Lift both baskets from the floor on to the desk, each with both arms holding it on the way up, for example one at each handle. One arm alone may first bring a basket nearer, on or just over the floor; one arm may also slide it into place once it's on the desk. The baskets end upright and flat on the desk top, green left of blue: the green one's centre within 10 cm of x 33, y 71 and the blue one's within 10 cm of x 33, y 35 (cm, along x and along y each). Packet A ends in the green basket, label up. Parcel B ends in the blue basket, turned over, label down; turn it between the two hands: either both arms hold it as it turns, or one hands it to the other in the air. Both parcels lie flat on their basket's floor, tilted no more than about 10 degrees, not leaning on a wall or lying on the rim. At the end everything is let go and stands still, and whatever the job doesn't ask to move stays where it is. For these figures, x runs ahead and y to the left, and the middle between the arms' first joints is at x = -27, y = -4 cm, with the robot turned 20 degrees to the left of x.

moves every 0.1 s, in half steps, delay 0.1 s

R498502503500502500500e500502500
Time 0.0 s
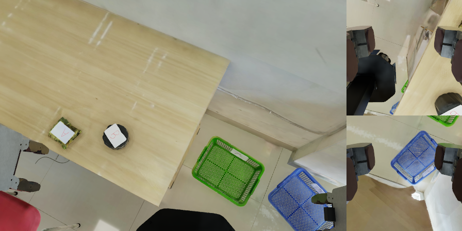C572 R617775241499600494516506598101e667722218 L381730282500600499514501599102e331677254

R492510504497510500500e498504499
R482522514498518503500e494510498
R471532523496526505500e492516497
R461544530496534505500e490518497
R455554538496540505500e487522497
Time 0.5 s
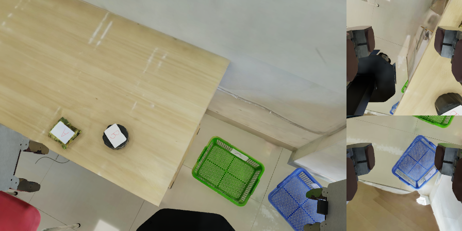C572 R610780247494600495535506594101e665724218 L381730282500600499514501599102e331677254

R454566542493546505500e484526495
R453578547493552505500e482530494
R456588549493556502500e479534491
R457600550493560502500e476536491
R460610550494562501500e477536487
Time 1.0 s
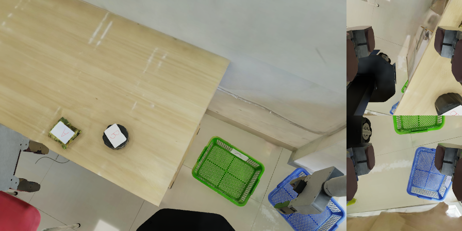C572 R596804264487599498579512560101e660733216 L381730282500600499514501599102e331677254

R470620545493562499500e476538486
R476628540494562498500e473538486
R481636534495562496500e472538483
R486638524495558496500e470538484
R492640517497556495500e468538482
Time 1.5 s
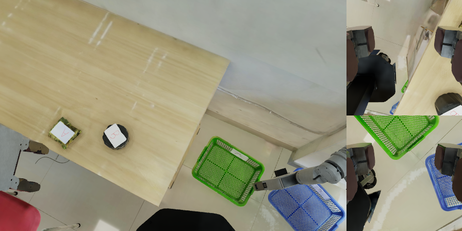C572 R589837277488599504599511506101e653742212 L381730282500600499514501599102e331677254

R497638510497554495500e469536481
R500634500498550493500e471534479
R503628492499546494500e472532478
R503618487501540496500e476530476
R505610481501536496500e477526477
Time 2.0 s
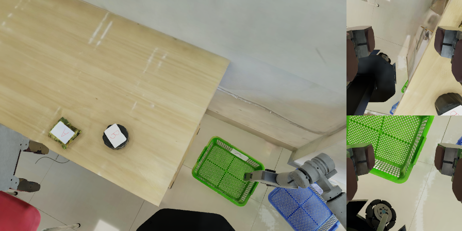C572 R588866280494599509593509465101e646750207 L381730282500600499514501599102e331677254

R503598477501530496500e478524480
R507584475501526496500e481520479
R504570475501522498500e484518482
R506558477501516498500e488514483
R507544478500512497500e490510490
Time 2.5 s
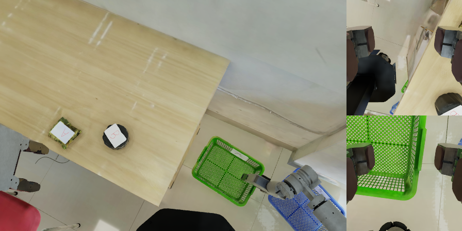C572 R587885278498599513583509445101e641754203 L381730282500600499514501599102e331677254

R505528484498508499500e494506495
R507514488e498502496
R510506490
R509506492
R509506492
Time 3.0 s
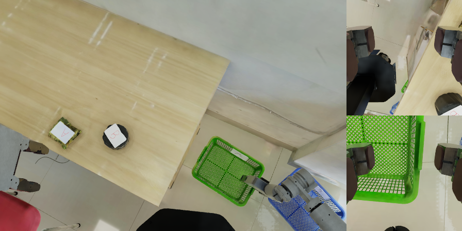C572 R587888276498599513581509443101e640755202 L381730282500600499514501599102e331677254

R507506491
R507504495
R502502497
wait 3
R506512499500500500468
R510522500500500500468
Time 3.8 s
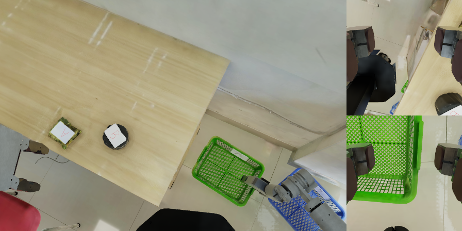C572 R588890276498599513581509442065e640756202 L381730282500600499514501599102e331677254

R511526499
R511526499
R511526499
R510524500
R508522499
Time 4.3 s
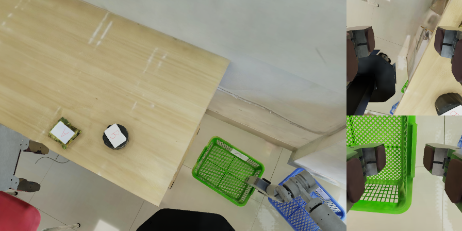C572 R591896276499599513581509442069e639756201 L381730282500600499514501599102e331677254

R506518499
R503518500
R501518498
R501516498
R500514500
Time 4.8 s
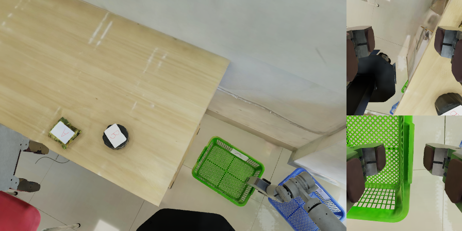C572 R592901276499599513581509442069e637757202 L381730282500600499514501599102e331677254

R500512500
R498510499
R498510499
R498510499e495498509
R500508500e497498510
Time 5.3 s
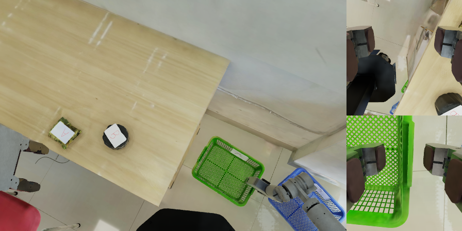C572 R592904275498599513581509442069e636757202 L381730282500600499514501599102e331677254

R501508498
R502506501
R500506500
R500506500
R500506500498500499481
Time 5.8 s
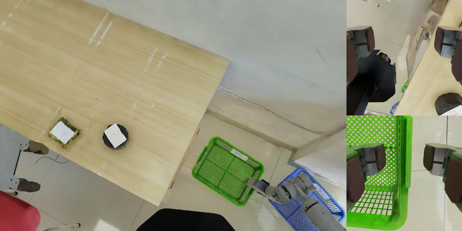C572 R592906275499599513581508442069e635757203 L381730282500600499514501599102e331677254

R498504499498500499481
R496504502
R499504502
R500504500500500500481
R499504502500500500481
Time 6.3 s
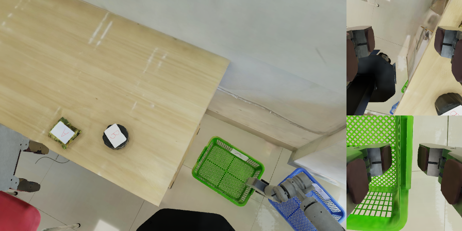C572 R592907275499599512581508442031e634758204 L381730282500600499514501599102e331677254

R498504499
R498504499500500500482
R497504500500500500484
hold
R500498500
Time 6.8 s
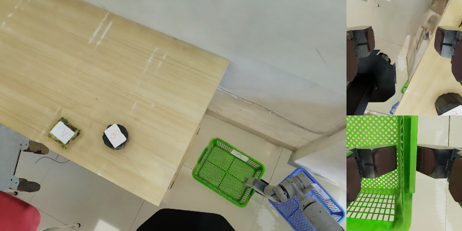C572 R592908275499599512581508442016e633758204 L381730282500600499514501599102e331677254

hold
hold
hold
hold
R499500502500498500500e501500498
R496502505502492501500e501500498
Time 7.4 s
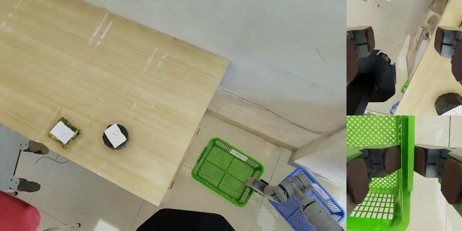C572 R591908276499599512582508444016e633758204 L381730282500600499514501599102e331677254

R495502509502484501500e502498501
R496502515502478501500e502498504
R495502519503474502500e502498504
R496502525505470504500e502496504
R498502529506468502500e502496507
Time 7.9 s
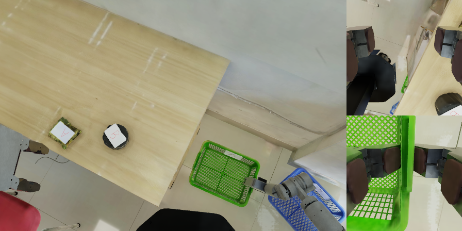C572 R589908280494599514592511463015e633757205 L381730282500600499514501599102e331677254

R500500533506468502500e501496508
R501500534507468501500e499496507
R504498537510470500500e501496506
R505498535510472500500e503496505
R505498532507476501500e499498507
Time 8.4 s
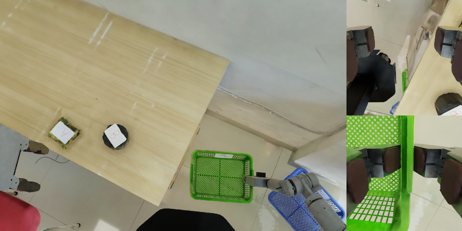C572 R590908289488597519599513495016e633756207 L381730282500600499514501599102e331677254

R509498527506480499500e498498506
R505498522506486499500e500498503
R503498512504492498500e502498501
R502498504e500500500
hold
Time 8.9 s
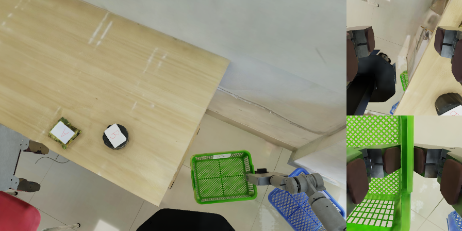C572 R592908293487597522599512503016e633756208 L381730282500600499514501599102e332676254

hold
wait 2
L508498503500502500500e506498505
L531492512500508500500e519490521
L565486524501516498500e541478538
L598478531501524498500e563468555
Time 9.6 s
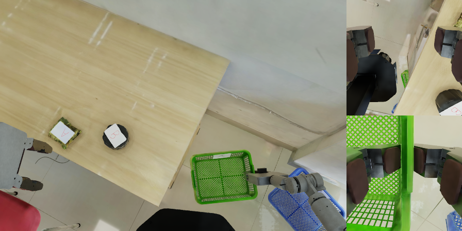C572 R592908293487597522599512504016e633756208 L388729284501600499520501598102e338674259

L625472533501532498500e586458566
L650470530503536500500e607450567
L668470520503538502500e627442565
L680472508505542504500e646436557
L687478493505544507500e659436541
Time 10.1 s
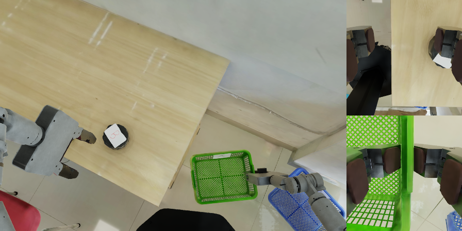C572 R592908293487597522599512504016e633756208 L433721290500600502555498584102e370660273

L689486477505544509500e671434526
L686494461507542511500e676438507
L676504448508540512500e674446490
L661516441510538513500e666456474
L644524438510534513500e653466461
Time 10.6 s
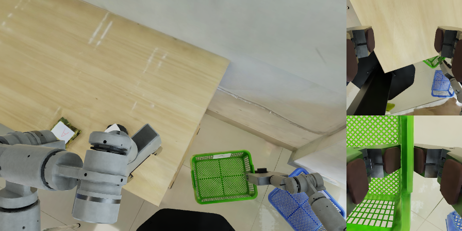C572 R592908293487597522599512504016e633756208 L479722279493599510581500558102e411647274

L624530437508530512500e637476453
L603532441508528512500e617484452
L580532451507522511500e594490455
L554526464505514507500e567496464
L529514480503508505500e537498479
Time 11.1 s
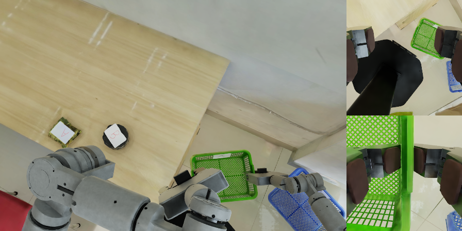C572 R592908293487597522599512504016e633756208 L501729267488598517591504542102e435643265

L512506492e516498490
hold
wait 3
L502502501e496504505
L511510506500502497500e497514510
L523522513498502493500e496528518
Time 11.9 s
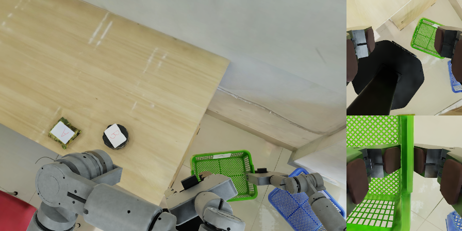C572 R592908293487597522599512504016e633756208 L503730267487597519591504541102e439645264

L532534520497502490500e497546523
L541542525496502489500e500560526
L549554526496502486500e502574527
L557562528495502483500e502588527
L563570530495502483500e503600522
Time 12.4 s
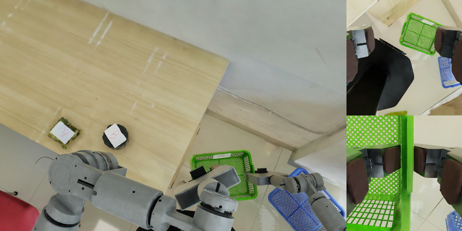C572 R592908293487597522599512504016e633756208 L515742275499599517592494539102e439661269

L567578528494502482500e504612518
L569584526493500479500e500624513
L567590525495498478500e498632503
L564594523496498479500e497636490
L559598519495496481500e497638478
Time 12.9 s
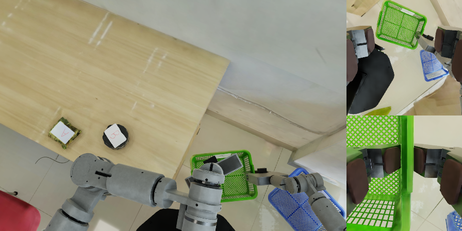C572 R592908293487597522599512504016e633756208 L533763284518597514589478539102e439692271

L554600515495494481500e497640465
L546602513496492482500e494640452
L535604507496490482500e492636440
L526604503497488485500e490630429
L514604498497486488500e492620417
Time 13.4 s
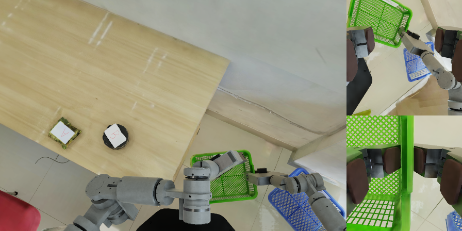C572 R592908293487597522599512504016e633756208 L545791289534593516580463547102e437729256

L502602494497486490500e489610407
L492600488501488493500e489600402
L482598484501486496500e487588398
L475592477500486497500e487574398
L467586474500488500500e488562399
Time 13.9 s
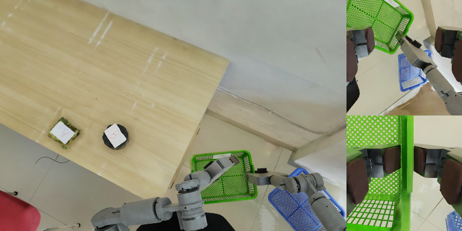C572 R592908293487597522599512504016e633756208 L541815288536591522572458555102e434752232

L463578473500490500500e489552402
L461570472500490503500e490540410
L462562470500490503500e492530420
L467550474500494503500e491522431
L470540476500496503500e495514445
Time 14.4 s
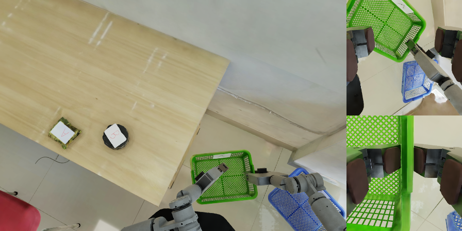C572 R592908293487597522599512504016e633756208 L533829282533591526568458560102e432761213

L478528483500496503500e495510461
L487516487e499504479
L495506496e502500491
hold
hold
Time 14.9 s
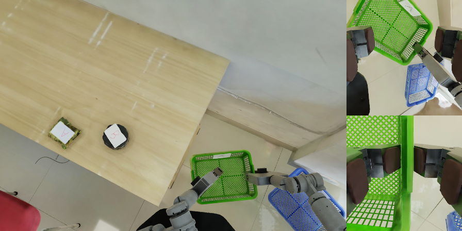C572 R592908293487597522599512504016e633756208 L530832280532591527568458561102e430763207

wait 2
L504512498502504501500e499500504
L517542498508516506500e490502515
L522584497513530513500e479502529
L512626497515540517500e471502540
L488658503515542520500e463502547
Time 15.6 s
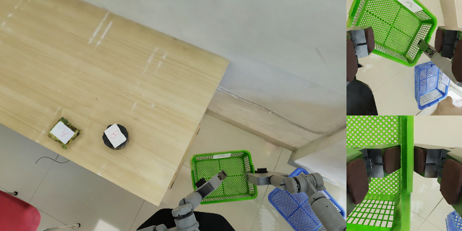C572 R592908293487597522599512504016e633756208 L535849279531591527581459542102e427763211

L453674514514542524500e460500550
L422672525514538524500e461496549
L405652537513530523500e462496541
L407618536509522517500e471496533
L439566528505514509500e481498521
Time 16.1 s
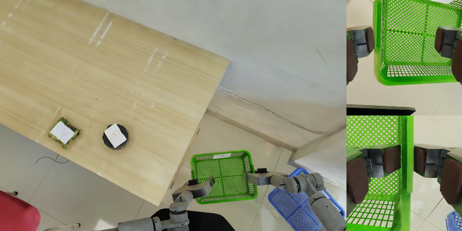C572 R592908293487597522599512504016e633756208 L518889284523593529596473510102e418763221

L472526513503504505500e494498508
L493504505
hold
hold
hold
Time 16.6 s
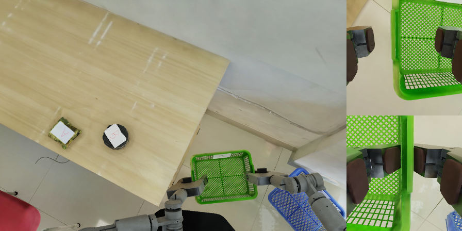C572 R592908293487597522599512504016e633756208 L514893286521593530597475508102e417763223

hold
L502510497e504498501
L505534494497502500500e520496498
L507556491e536494493
L505564494e544490489
L502560501498498499500e546490488
L499546507e541490490
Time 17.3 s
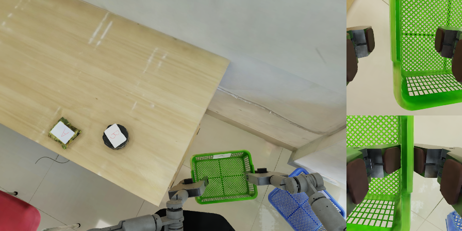C572 R592908293487597522599512504016e633756208 L515906286522593528596475508102e424761222

L499526507e526492493
L500508503e508498496
hold
hold
hold
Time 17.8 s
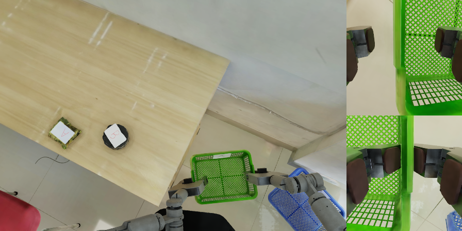C572 R592908293487597522599512504016e633756208 L515909286522593528596475509102e429760221

hold
L500500500501500498472
L500500500503500500472
L497502500502500501478
L500502500500500500471
L502500501501500498488e490500513
L502498501501500498487e489500514
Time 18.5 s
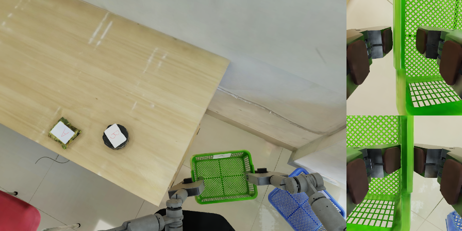C572 R592908293487597522599512504015e633756208 L515909286523593529596474508035e428760221

L498500503502502501481
L500500500500500500483
hold
L498498499
hold
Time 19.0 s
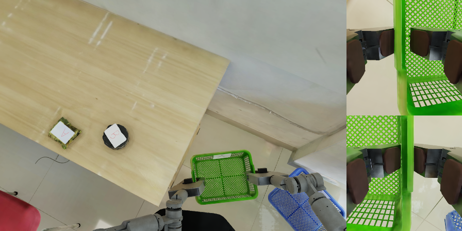C572 R592908293488597522599512504016e634756207 L515909286523593529596474508015e427760223

Le494496518
R504490501 L506488499e489496524
R509478502501498498500 L509478502
R510474503 L512474497500498497500
R510480503500500497500 L511478496
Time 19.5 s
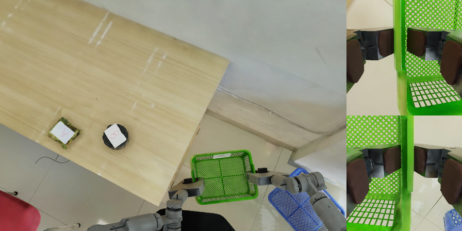C572 R594904293488597522599511504016e637755207 L517905286523593529596474508016e424760226

R510478503 L508480496500498500505
R509474505500498497500 L511478493
R510474503 L511476493e484494523
R510472503501500496500 L512476494500500497500e485494526
R512472504 L511474496
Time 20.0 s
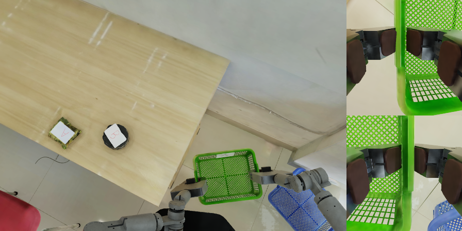C572 R597898294491597521600508504015e641753207 L519899286523593530596473509016e422759228

R509474505 L511476493
R510474503501498498500 L511478493498498499500
R508480503 L508484493
R508480503500500497500 L506484492
R509476502 L509480492
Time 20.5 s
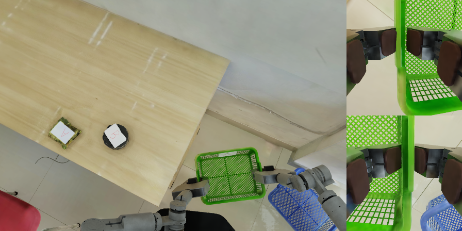C572 R599892294493597522600506505016e644751207 L521893286523592530596473510016e421759230

R511472506501498496500 L511476493498498499500
R512474504 L509476492
R509474505 L510478490
R510474503501500498500 L510478490500500497500e494492521
R510474503501500496500 L512476492e493490522
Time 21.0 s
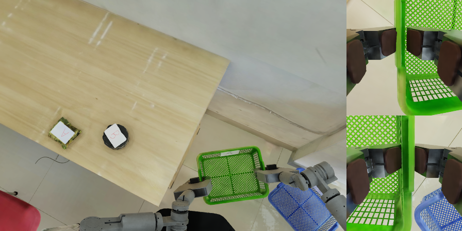C572 R602885295495597522600504506015e647749207 L525886285525592530595471511016e420758232

R506480502 L506484492
R500490503 L501496493
R500498500 L499504492
L499504492
L497504490
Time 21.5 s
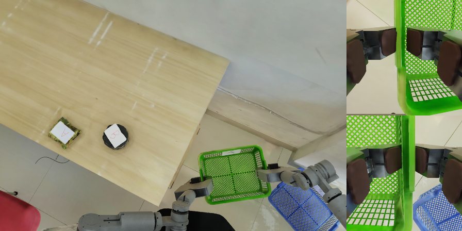C572 R602883295496597522600502506015e649748207 L525884286525592530595471511016e419757234

L497502495
hold
hold
hold
R503488500 L502488497
R504478498501500498500 L504478495500498500500
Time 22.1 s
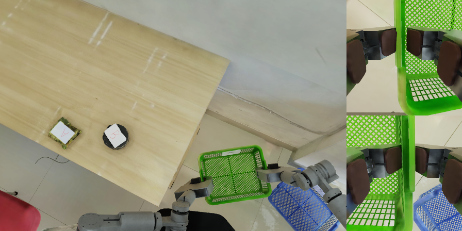C572 R602882295496597522600503506015e649748207 L525884284525592530595471511016e418757235

R504472498 L507472495500498497500
R502472497500498497500 L505472494
R503472500 L504472495
R502472501500500497500 L504472495501500498500
R504472498 L505472497
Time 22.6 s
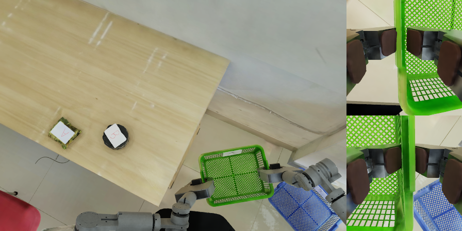C572 R604875294499598522600500507016e652746207 L527876283526592531595470511016e417757236

R503474500501500498500 L504474495500500497500
R503474500502500497500 L504474495
R504472498 L504474495
R503472500500500497500 L505472494501500498500
R504472498 L505470494e489494514
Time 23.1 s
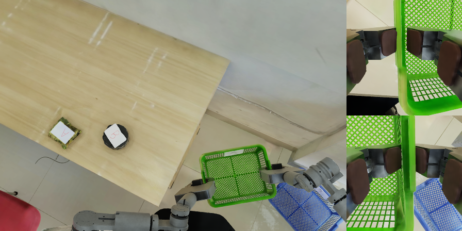C572 R605868293501597522600497506016e654744207 L528869282527591531594468511016e414757237

R503470500501498498500 L504472495500500497500e490494515
R503472500502498497500 L506470499
R503472500 L504472495
R503474500 L504474495501500498500
R503474500500500497500 L505474497
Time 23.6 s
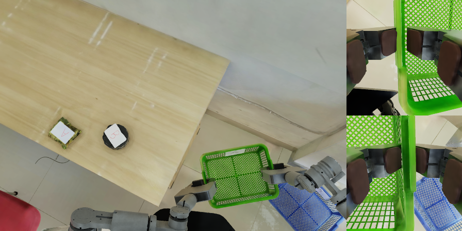C572 R605860293503597523600495507016e656742208 L528862280528591531593467512016e413756239

R503474500 L504472495500500497500
R502472501 L504472495
R503472500501500498500 L504472495
R503472500 L504472498
R503472500500498497500 L504470498
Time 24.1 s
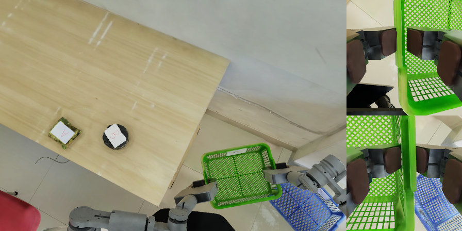C572 R606853292505597523600494507016e657740209 L529854280529590531593466512016e412755240

R503472500 L502470497501498498500
R502474501 L505474497
R502476501 L502476497
R502474504501500498500 L502472497e503488515
R502472504 L504470498e505488517
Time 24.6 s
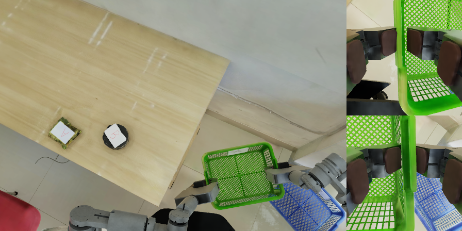C572 R606846292506597523599492508016e658738210 L530847279529590532593465513016e413754242

R500472503 L503470502
R502474501 L503470500
R502474501 L502470497499498502500
R500474503501498498500 L504470498
R500476503 L506472499
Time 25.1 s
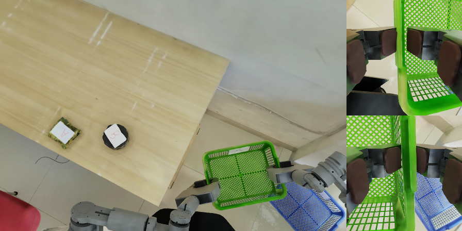C572 R607840293506597524599492508016e659736211 L530841278528591531593466514016e415752244

R500476503 L503474500
R502474504 L500472500
R502474504 L502470501499500502500
R500474503 L502470501e515482520
R500474503 L503470502502498501500
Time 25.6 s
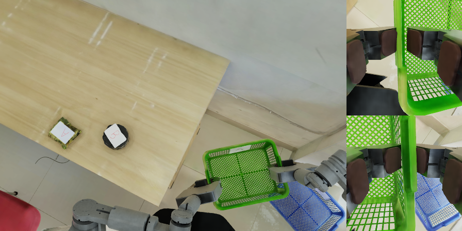C572 R607833293506597524599491508016e660734213 L530833278528591531593467515016e417750246

R501474506 L502470501
R502474504 L504470498499498502500
R500476503 L503472500
R499476504 L503472502
R499474504500498500500 L502472501e511480519
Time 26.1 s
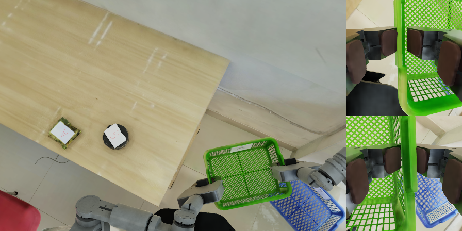C572 R607827294506597524599491508016e661732215 L530826279526591531594468515016e421746249

R502472504 L502470501500500503500e514476521
R502474504 L502468504
R500474503 L503468502499498502500
R500474503 L502470501
R501474506 L503470500
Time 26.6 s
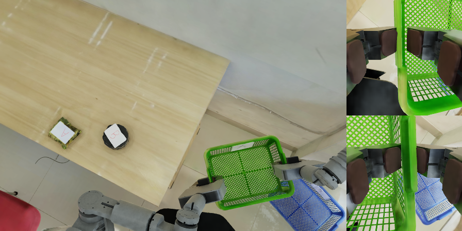C572 R608819294506597524599491509016e661730217 L531818279524592531594470516016e425741253

R502476504 L502474501
R500476503 L502472504500500503500e514472521
R500474503 L502472504e517468524
R500474503 L502468507
R499474502 L502470504
